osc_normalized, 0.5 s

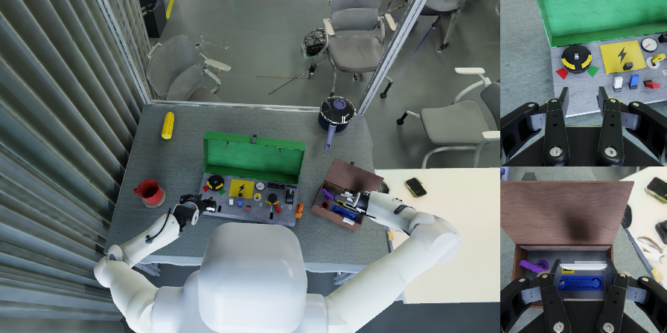R 446 -432 184, 51 -22 -83, -40 -92 0, 60. L 407 168 185, 60 -16 -78, -25 -97 0, 41. Camera -22 -19 1273, 47 2 -88, 5 -100 1

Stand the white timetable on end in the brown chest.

[0.034, -0.079, -0.311, -0.001, 0.000, 0.002, 0.58, 0.000, 0.000, 0.000, 0.000, 0.000, 0.000, 0.08]
